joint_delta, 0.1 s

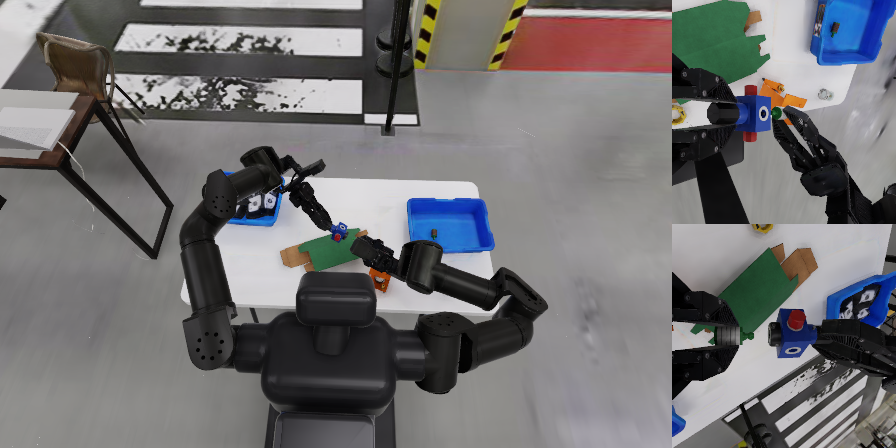R joints -43 -59 56 -146 -54 65 -22, 414 -78 223, 65 40 -64, 75 -46 48, 22. L joints -107 22 -133 -64 84 11 -76, 461 39 261, -45 -62 -64, -87 16 46, 25. Camera -150 -28 1323, 50 3 -86, 5 -100 -1

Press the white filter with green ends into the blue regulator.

R494519495504489516490478 L500500500500500500500475
